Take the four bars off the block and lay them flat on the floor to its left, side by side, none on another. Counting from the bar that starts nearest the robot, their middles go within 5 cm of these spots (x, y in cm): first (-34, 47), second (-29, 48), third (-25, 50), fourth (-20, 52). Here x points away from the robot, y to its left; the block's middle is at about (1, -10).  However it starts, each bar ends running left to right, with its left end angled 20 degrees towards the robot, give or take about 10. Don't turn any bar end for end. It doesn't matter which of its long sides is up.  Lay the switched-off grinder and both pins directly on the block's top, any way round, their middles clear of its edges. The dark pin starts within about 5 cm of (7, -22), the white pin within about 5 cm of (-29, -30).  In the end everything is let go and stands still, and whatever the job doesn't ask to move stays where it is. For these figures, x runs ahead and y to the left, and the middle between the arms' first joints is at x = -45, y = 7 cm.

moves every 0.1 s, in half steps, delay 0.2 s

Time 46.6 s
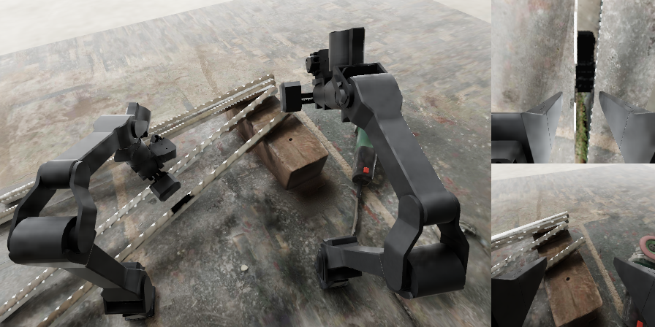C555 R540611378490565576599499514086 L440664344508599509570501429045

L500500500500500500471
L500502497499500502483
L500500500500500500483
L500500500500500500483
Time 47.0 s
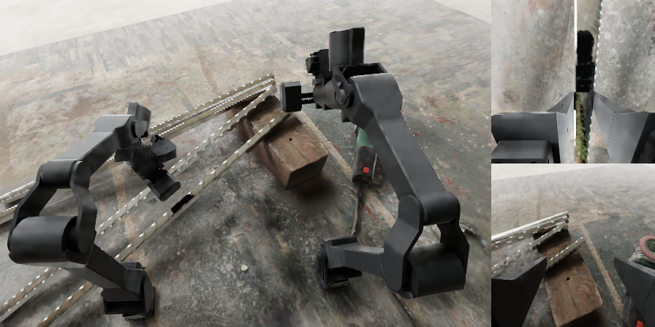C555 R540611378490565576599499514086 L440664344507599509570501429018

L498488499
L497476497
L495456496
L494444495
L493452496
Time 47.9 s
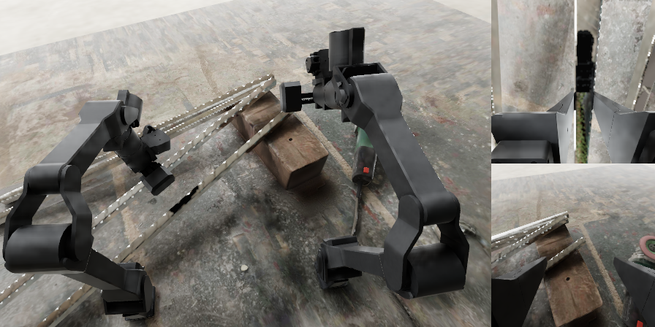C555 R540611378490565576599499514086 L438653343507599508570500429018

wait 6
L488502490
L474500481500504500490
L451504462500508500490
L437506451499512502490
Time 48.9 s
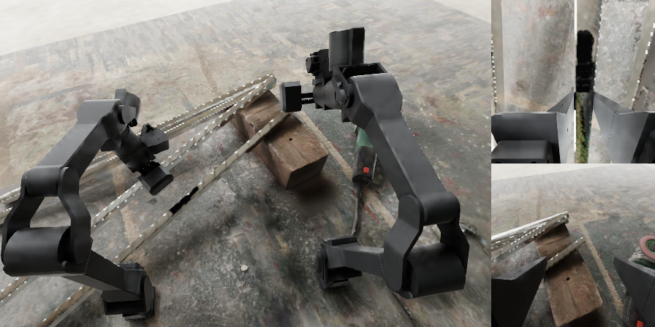C555 R540611378490565576599499514086 L436653341508599508570501428018

L417506434499514502490
L406506426499516502490
L400514421497516503490
L401522419497514503490
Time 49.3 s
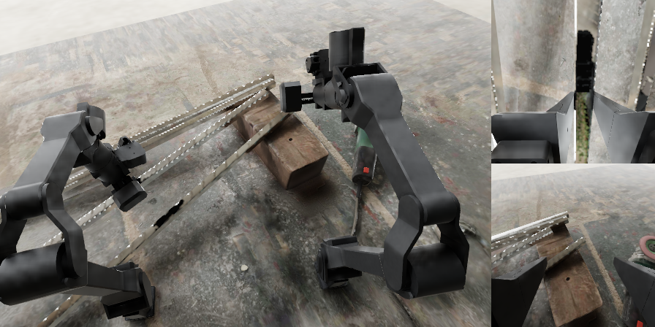C555 R540611378490565576599499514086 L420653329508599507563500422018

L401540422495512506490
L403554426494508508490
L417564437492504509490
L427566443491500511490
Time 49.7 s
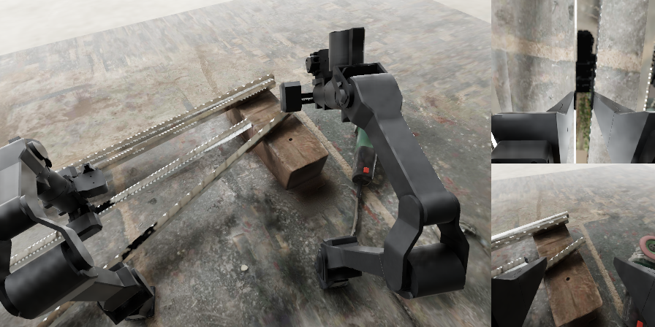C555 R540611378490565576599499514086 L400660314506600504556500417018

L450558460492500509490
L463546470495500506490
L481536485
L494532495
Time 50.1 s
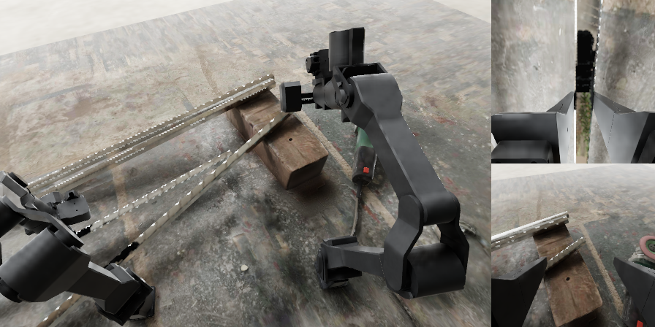C555 R540611378490565576599499514086 L389672305500600500556500417018

L500528500
L501526498
L501516498500500500519
L500506500500500500519
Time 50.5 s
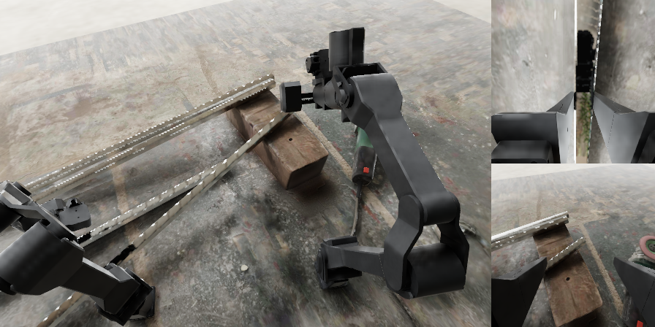C555 R540611378490565576599499514086 L388677305499600500555500417018

L501502498500500500517
hold
hold
hold
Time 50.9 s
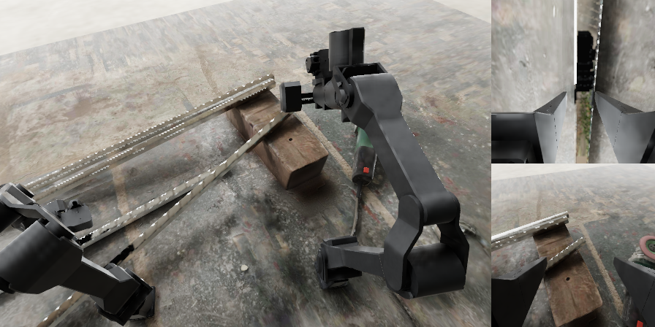C555 R540611378490565576599499514086 L388678305499600500556501417033

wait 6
L500480500
L500460500
L515426504
L526402509501498498500
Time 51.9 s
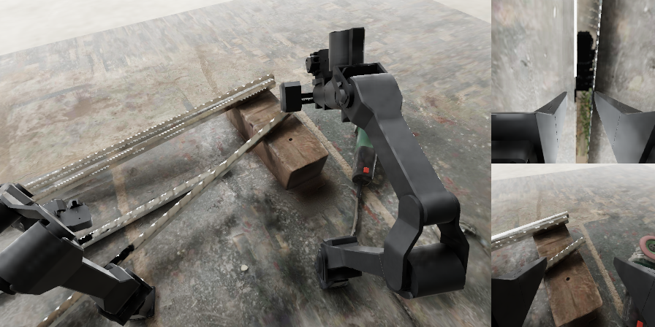C555 R540611378490565576599499514086 L388674304499600500556501417034

L569416523503494497500
L607442533504490495500
L628466543505490494505
L628474543505488494505
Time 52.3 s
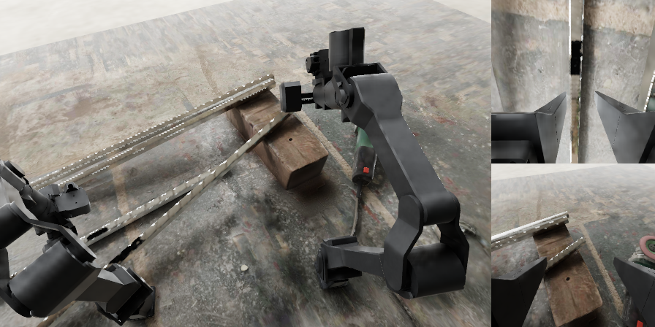C555 R540611378490565576599499514086 L401659309501600501558500418034

L630478539504490493500
L629476541505488494500
L631476542505488494500
L631478542505488494500
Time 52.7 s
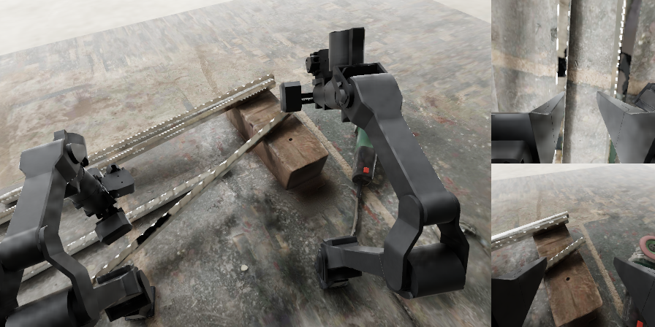C555 R540611378490565576599499514086 L427654317504600504564500423039

L620480539505490494500
L610482536504490493500
L577486526504494495505
L552490519503496497504
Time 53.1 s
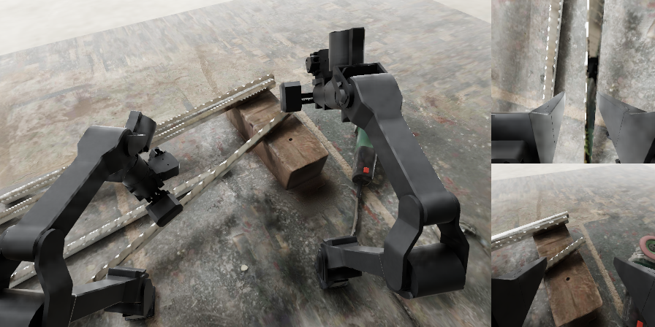C555 R540611378490565576599499514086 L451650325507600507569500428039

L521494509
L507498504
hold
hold
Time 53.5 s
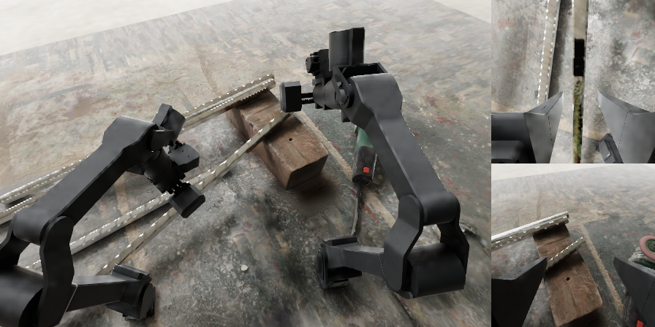C555 R540611378490565576599499514086 L458649327508599508571500429043

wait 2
L500518500
L499536502
L499552502
L500558503
L500552500
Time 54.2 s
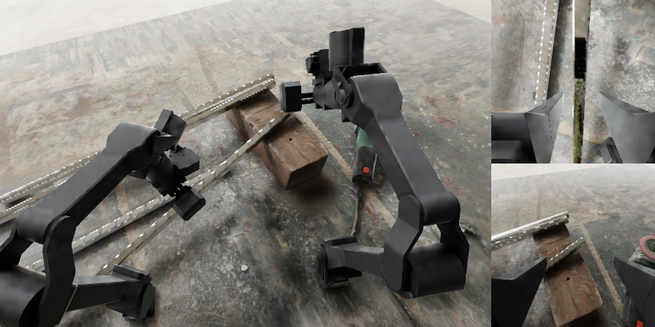C555 R540611378490565576599499514086 L458655327508599508571500429043

L502542501
L500522500
L500508500
hold
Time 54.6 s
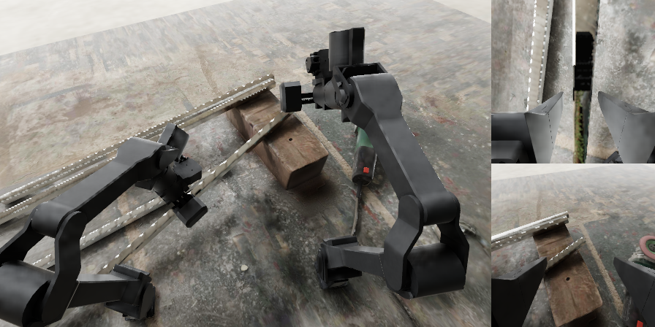C555 R540611378490565576599499514086 L458663327508599508571500429043

hold
hold
L500500500500500500460
L500500500500500500460
L500500500500500500473
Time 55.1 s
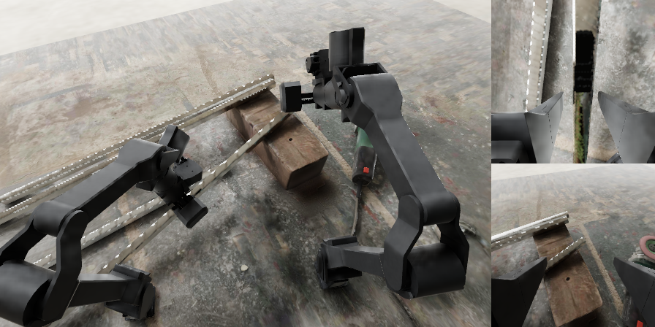C555 R540611378490565576599499514086 L458663327508599508571500429027

L500500500500500500483
L500500500500500500483
L502498501500500500483
L498486499
L497474497
L494458498
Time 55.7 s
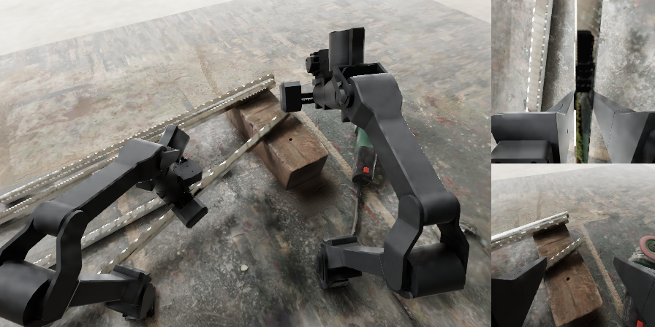C555 R540611378490565576599499514086 L458663327508599508570500429018

L493446496
L493454496
L494468498
L498482499
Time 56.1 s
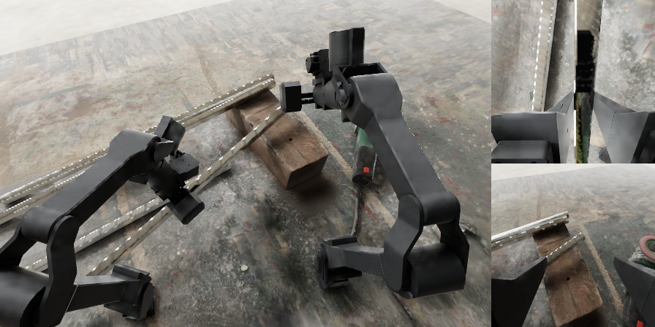C555 R540611378490565576599499514086 L456654326508599508571500429018

L500492500
hold
hold
hold
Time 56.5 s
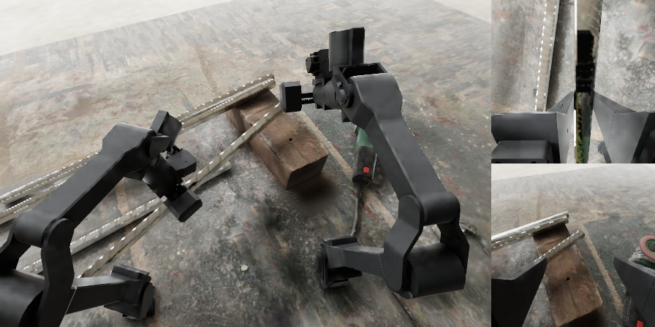C555 R540611378490565576599499514086 L456652326508599508571500429018

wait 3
L487498494502502501490
L475500487502504501490
L450502472500508500490
L434504461499510502490
L414504450499512502490
L400506442499516502490
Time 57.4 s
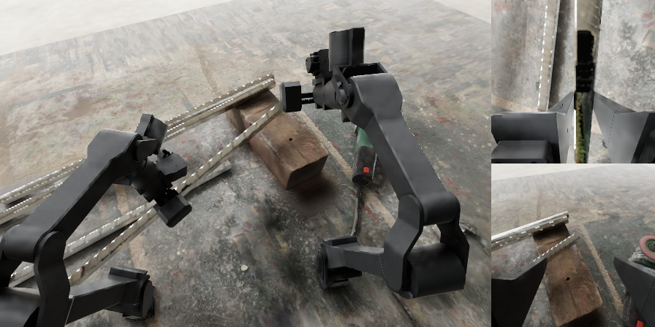C555 R540611378490565576599499514086 L447652322508599508568501426018

L391508437499516502490
L390510436499516502490
L393522438497514503490
L393532438496514505490
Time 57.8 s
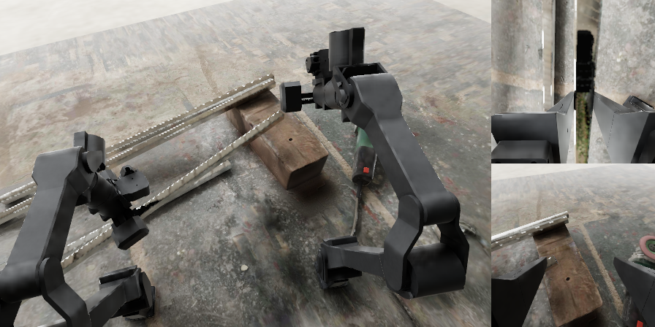C555 R540611378490565576599499514086 L426653310509599507560500420018

L399548441494508508490
L402560443491504511490
L417562450491502511490
L425560456492502509490
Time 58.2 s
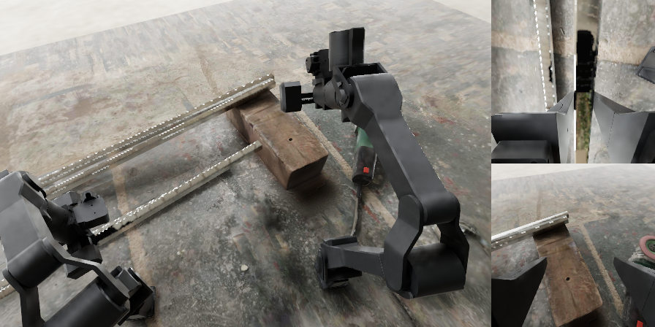C555 R540611378490565576599499514086 L405662298505600504555500416018

L447550470495502506490
L464540478496500505490
L482532490
L495530496
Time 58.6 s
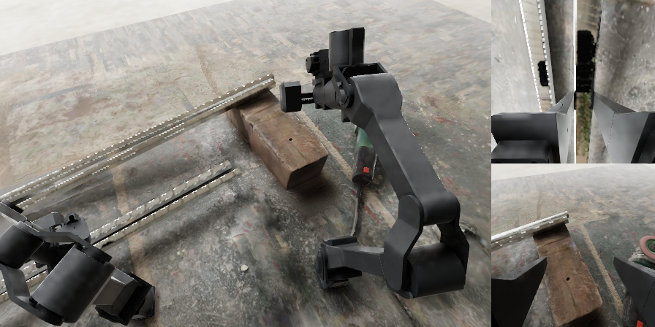C555 R540611378490565576599499514086 L394672292499600500554501416018

L501528498
L501526498
L501516498500500500518
L503506500500500500518
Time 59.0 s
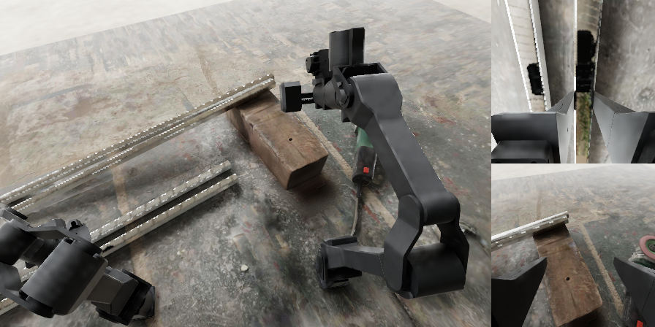C555 R540611378490565576599499514086 L393677291499600500554500416018

L501500498500500500517
hold
hold
hold
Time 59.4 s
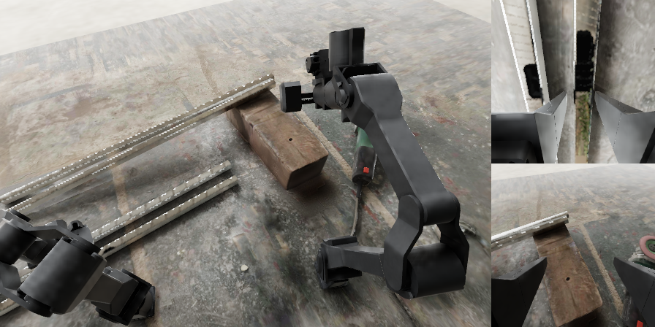C555 R540611378490565576599499514086 L393677291499600500554501416034

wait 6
L500480500
L500460500
L505424517
L510402529
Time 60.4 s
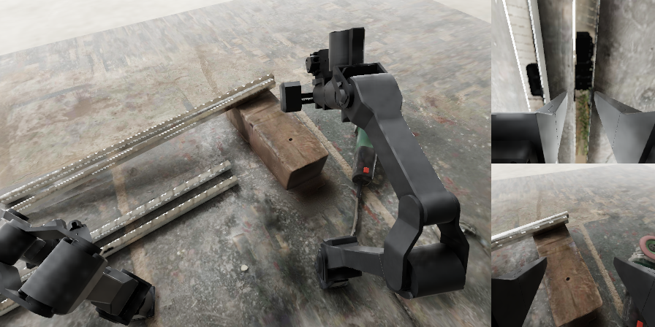C555 R540611378490565576599499514086 L393674291499600500554500416034

L524416571501502498500
L538446606504502495500
L544468629504502495500
L543476631504500495500
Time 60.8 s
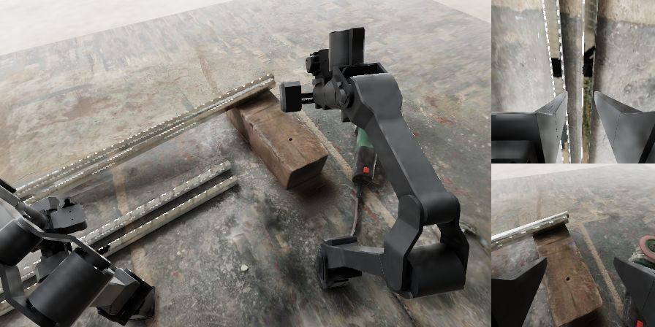C555 R540611378490565576599499514086 L398659304501600501553500415034

L545480632504502495500
L546480630504502495500
L547480632505502494500
L545480632505502494500
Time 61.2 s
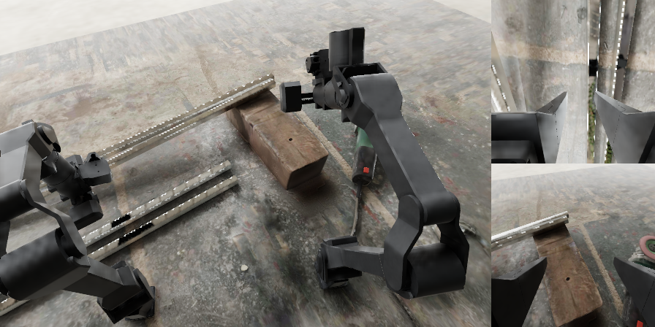C555 R540611378490565576599499514086 L407655330503600502551500414034

L543478631504500495505
L545478632504502495505
L542482622504502495500
L538484611504502495500
